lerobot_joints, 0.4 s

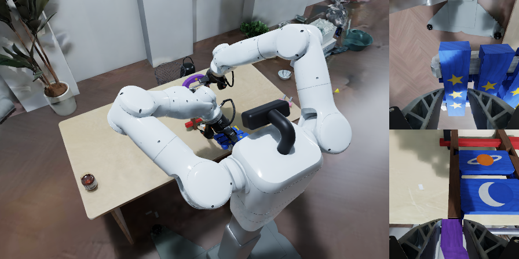R joints 41 -82 -70 -85 -7 -21 17, 581 -123 222, 46 3 -89, -7 100 0, 24. L joints -25 -65 36 -111 77 -33 26, 256 -76 190, -30 -48 -82, 93 5 -37, 26. Camera -277 364 1099, 56 -27 -78, -43 -90 0
{"right_j1.pos": 41.3, "right_j2.pos": -82.0, "right_j3.pos": -69.7, "right_j4.pos": -85.2, "right_j5.pos": -7.0, "right_j6.pos": -20.5, "right_j7.pos": 16.8, "right_grip.pos": 30, "left_j1.pos": -25.0, "left_j2.pos": -64.8, "left_j3.pos": 36.5, "left_j4.pos": -110.9, "left_j5.pos": 77.4, "left_j6.pos": -33.3, "left_j7.pos": 25.6, "left_grip.pos": 34}

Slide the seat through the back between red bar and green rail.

{"right_j1.pos": 41.2, "right_j2.pos": -82.0, "right_j3.pos": -69.6, "right_j4.pos": -85.1, "right_j5.pos": -7.0, "right_j6.pos": -20.5, "right_j7.pos": 16.8, "right_grip.pos": 0, "left_j1.pos": -23.9, "left_j2.pos": -65.9, "left_j3.pos": 36.8, "left_j4.pos": -107.5, "left_j5.pos": 79.2, "left_j6.pos": -32.7, "left_j7.pos": 27.8, "left_grip.pos": 0}
